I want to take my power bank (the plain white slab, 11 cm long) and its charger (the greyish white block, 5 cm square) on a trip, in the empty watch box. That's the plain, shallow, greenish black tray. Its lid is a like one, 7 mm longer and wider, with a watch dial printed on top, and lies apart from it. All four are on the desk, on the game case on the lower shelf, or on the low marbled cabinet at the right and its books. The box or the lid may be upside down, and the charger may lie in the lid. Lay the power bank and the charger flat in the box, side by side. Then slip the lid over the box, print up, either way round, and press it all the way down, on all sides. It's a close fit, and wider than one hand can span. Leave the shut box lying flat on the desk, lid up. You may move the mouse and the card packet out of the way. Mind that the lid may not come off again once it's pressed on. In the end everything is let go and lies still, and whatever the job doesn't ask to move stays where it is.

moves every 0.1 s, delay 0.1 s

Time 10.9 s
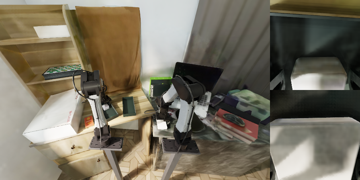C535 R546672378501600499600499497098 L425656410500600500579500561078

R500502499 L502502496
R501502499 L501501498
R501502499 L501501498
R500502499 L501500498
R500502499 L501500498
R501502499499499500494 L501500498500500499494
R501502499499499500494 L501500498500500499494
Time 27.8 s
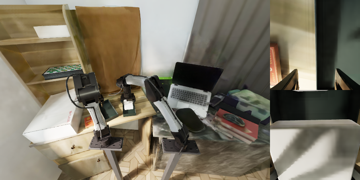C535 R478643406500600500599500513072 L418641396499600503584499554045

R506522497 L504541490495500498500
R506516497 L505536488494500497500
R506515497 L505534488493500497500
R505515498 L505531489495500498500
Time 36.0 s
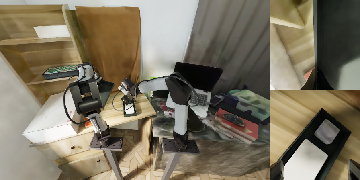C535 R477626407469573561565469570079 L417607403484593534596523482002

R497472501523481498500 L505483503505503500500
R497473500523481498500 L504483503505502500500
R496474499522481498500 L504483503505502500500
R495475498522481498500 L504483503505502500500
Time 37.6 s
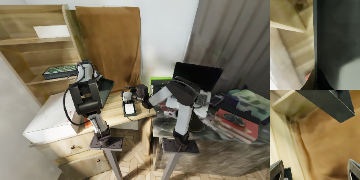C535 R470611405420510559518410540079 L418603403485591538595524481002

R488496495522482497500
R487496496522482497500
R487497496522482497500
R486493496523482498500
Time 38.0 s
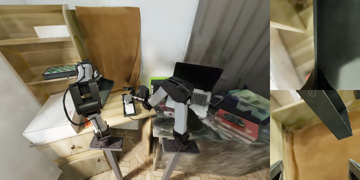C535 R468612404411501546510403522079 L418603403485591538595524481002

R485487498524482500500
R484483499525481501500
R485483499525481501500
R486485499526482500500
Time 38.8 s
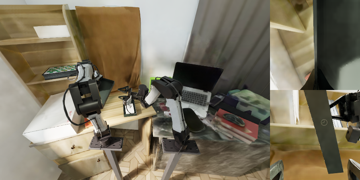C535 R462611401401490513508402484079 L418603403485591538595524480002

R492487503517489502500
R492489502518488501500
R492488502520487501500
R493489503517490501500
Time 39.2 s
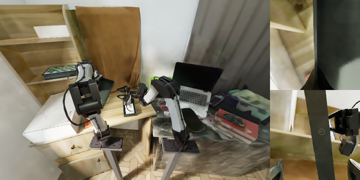C535 R459609401401488499512406468079 L418603403485591539595524480002

R496493503511493501500
R498494504506496501500
R498493506504498501500
R498492508503500501500
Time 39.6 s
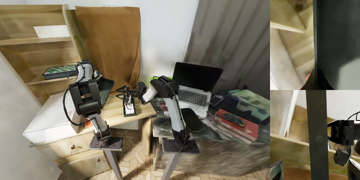C535 R459609399401489491514408462079 L418603403485591539595524480002

R498491509503500502500
R498491510502500502500
R498491509
R498491510
R498491509
R498491510
R498491510
R498491509
R499490509
R499490509
R499490509
R499491509
R499491509
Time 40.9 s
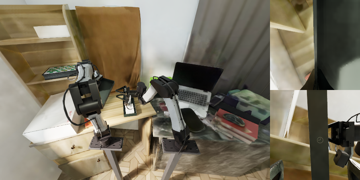C535 R458609399401489491514409462079 L418603403485591539595524480002

R499493508
R498494506
R498494506
R498494506
R498494506
R498495506
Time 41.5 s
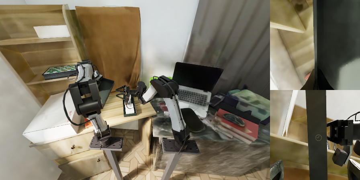C535 R458608400401488491515409461079 L418603403485591539595524480002

R499497505
R500499503
R500499503
R500499502
R500499502
R489497502500501500495
R477494500500501499495
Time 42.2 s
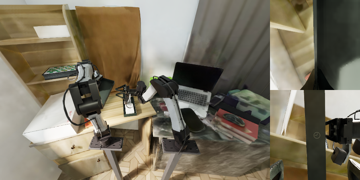C535 R458607401401488491515409461077 L418603403485591539595524480002

R479495501
R476494498502501501494
R476496499502502500494
R475497499
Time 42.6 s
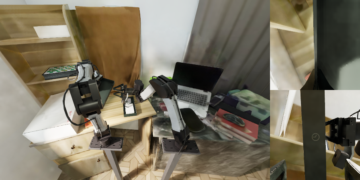C535 R452606402401489490514409462070 L418603403485591539595524480002

R482496499502502500500
R484496500502502501494
R485498500502502500494
R484499499
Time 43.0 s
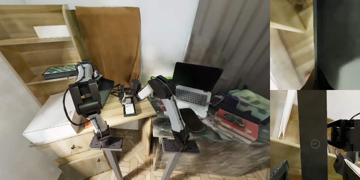C535 R448605402401489491514409461064 L418603403485591539595524480002

R484498498
R485497499
R485498499
R486498499
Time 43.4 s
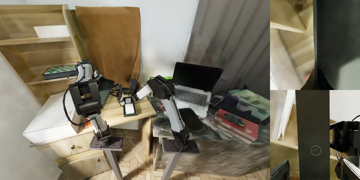C535 R444604401401490490513409460064 L418603403485591539595524480002

R489499499
R491499499
R493500500
R493500499
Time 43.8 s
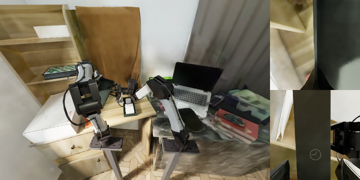C535 R443604401401489491513409460064 L418603403485591539595524480002

R494500499
R494500499
R494500498
R494500499
R494500498
R494500498
R494500499
R494500499
R494500499
R494500499500502500491
R494500498500502500491
R495500499500501500482
R496500499501501500482
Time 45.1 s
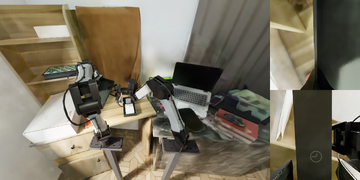C535 R442604401401489492513409460049 L418603403485591539595524480002

R496500499501501500482
R496500499501501500482
R496500499500501500482
R497499499500500500482
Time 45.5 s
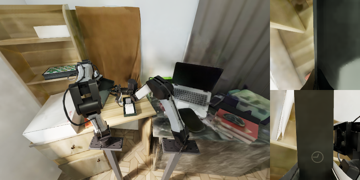C535 R442604401401490492513409460032 L418603403485591539595524480002

R496499499500500500491
R496499499501500500491
R496499499500501500491
R496499499
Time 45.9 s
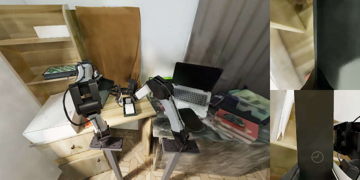C535 R442604401401490492513409460031 L418603403485591539595524480002

R496499499
R497499499
R497499499
R497499499
R497499499
R497499499
R497499499
R497499499
R497499499
R498499499
R498499500
L502501501
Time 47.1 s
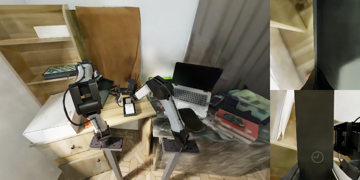C535 R442604401401490492512409460031 L418603403484591538595525481002

L502501501
L502501501
L502501501
L502501501
L502501501
L502501501
L502501501
L503502500500500499522
L503503500500500499522
L501503499499500499513
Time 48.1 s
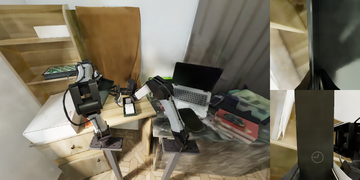C535 R440604400401490494512409460031 L419603404486591539595523479022

R505500502 L497503498
R505500502 L499492493
R505500502 L501482489
R504500500 L501470485
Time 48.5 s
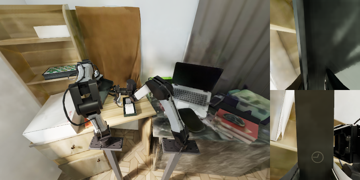C535 R440604400401489492513410459031 L419601402486591538595523479023

R503501501 L502464484501498500500
R502502502 L499473484503495494517
R502502502 L496483484504492487517
R515501507493503497490 L492494484503489483523
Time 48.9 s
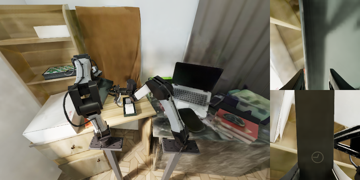C535 R440604399401489491513410459031 L421592397492592539597516482039

R529500512486506495490 L491498486503488482515
R541498516481509493490 L492499488504489482522
R547490516479510494490 L492500489504489481516
R547483514480510495490 L495500493502492487508
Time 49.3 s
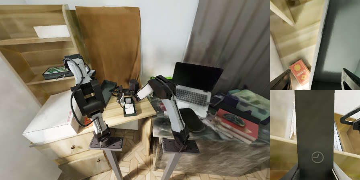C535 R449608404400498500502403475031 L419592392506590543600496495068

R546486511479510495490 L496501497501496493500
R546490511478510495490 L496503499499498497500
R546492510478510495490 L494504498498498499500
R546493510478509495490 L493505497497498500500
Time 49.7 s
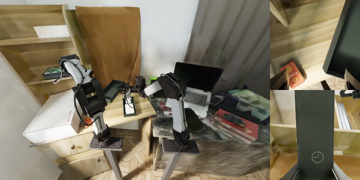C535 R463607410401508511492400499031 L420591392512588546599489496069

R546493509479509495490 L492505497497497501500
R545493508479509495490 L491505497496497501500
R545492506480508495490 L491505496496497501500
R530490501470508501490 L491505497496497501500
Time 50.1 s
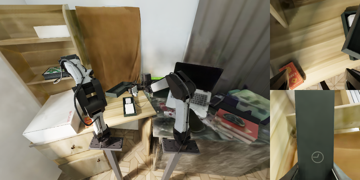C535 R477609415405523520483405527031 L420591392513588546599488496069

R515485498461509509490 L491505497497497502500
R504482494451510513490 L491505497497497502500
R502483493445511515490 L491505497497497502500
R502483493442512516490 L491505497497497502500
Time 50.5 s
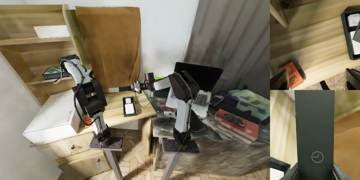C535 R481609416406526522495425566031 L420591392513588546599488496069

R502482493440512516490 L491505497497497502500
R502482493439512516490 L492505497497497502500
R502483493439512516490 L493505497497498502500
R502483493439512516490 L494504498497499501500
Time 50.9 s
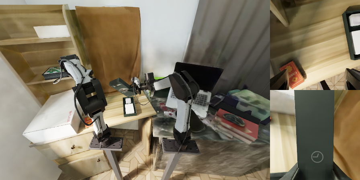C535 R481609416406526522515475596031 L419591392511588545599489497069

R502483493439512516490 L495504498497499501500
R502483493439513516490 L496504498
R503483493439513516490 L497502498
R503483493439513516490 L497502498
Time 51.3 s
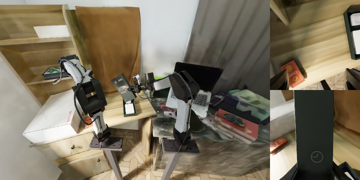C535 R481609417406527521530535589031 L419591392511589545599489497069

R503483493439513516490 L497502498
R503483493439512516490 L497502498
R503483493439512516490 L497502498
R503483493439512516490 L497502498
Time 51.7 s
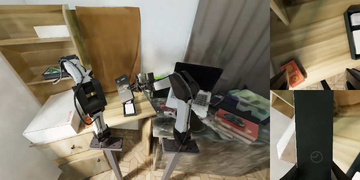C535 R481609417406527520533582546031 L419592392511589544599489497069

R503483494439513516490 L497502498
R503498494457509512490 L498501499
R503513494475504508490
R503517493487501505490
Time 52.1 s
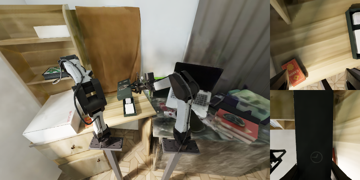C535 R480607417405523520524597503031 L418592392510590543599490498069

R504536492489499501490
R504545492492498500490
R504540492494498500490
R504538491494498499490
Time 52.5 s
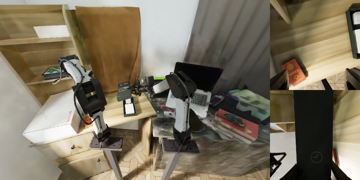C535 R480617417405523520523597497031 L418592391510590543599489498069

R504531492496498500490
R504530492496498500490
R504528491495498500490
R504525491495498500490
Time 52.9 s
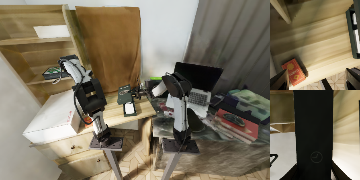C535 R480624418405523520523597497031 L418592391510590543599490498069

R504521491496498500490
R504519491496498500490
R504519491496498500490
R504518491497498500490
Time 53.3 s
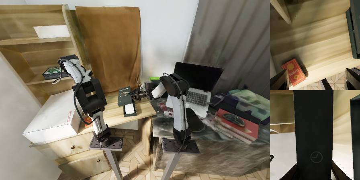C535 R480628418405523520523597497031 L418592391510590543599490498069

R504518491497498499490
R505518491496498499490
R504515491497498500490
R504512491497498500490
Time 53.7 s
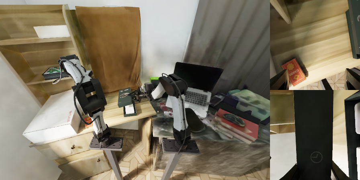C535 R480630418405523520523597496031 L418592391510590543599490498069

R504511491497498500490
R505509491497498500490
R505509490497498500490
R505509490497498499490
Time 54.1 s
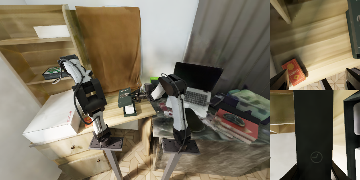C535 R480631418405523520523597496031 L418592391510590543599490498069

R504509491497498500490
R504508491497498500490
R504508491497498500490
R504508491497498500490
R504508491497498500490
R504509491497498500490
R504508491497498500490
R504507493497498500490
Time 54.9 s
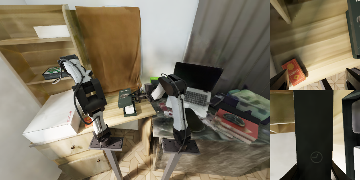C535 R481632417405523520523597496031 L418592391510590543599490498069

R503505494498498500490
R503505494498498500490
R503505494498498500490
R503505494
R503505495
R503505496
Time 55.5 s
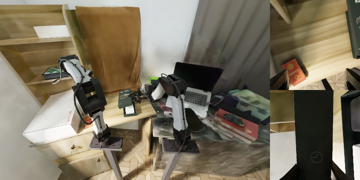C535 R481632416405523518523597495031 L418592391510590543599490498069

R503503497
R502503498
R502502498
R502502498
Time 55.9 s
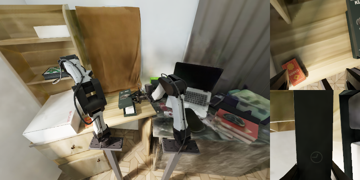C535 R481633415404523518523597494031 L418592391510590543599490498069

R502502498
R502502498
R502502499
R501502499
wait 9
R504506496500499502490
R507512493501499504490
R507514493498499503490
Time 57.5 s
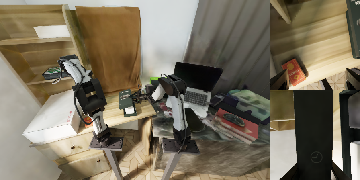C535 R482634415404520518520598499031 L418592391510590543599490498069

R503516495496499501490
R500511498497499501490
R499510499
R500507499
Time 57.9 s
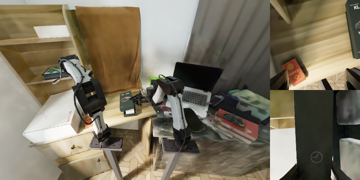C535 R483639414403520517519598496031 L418592391510590543599490498069

R500506500
R500506500
R500508501
R500509500
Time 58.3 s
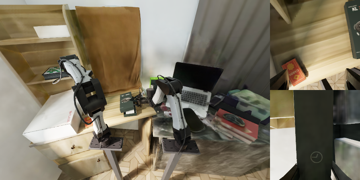C535 R483641413403520516519598496031 L418592391510590543599490498069

R500507501
R500503501
hold
hold
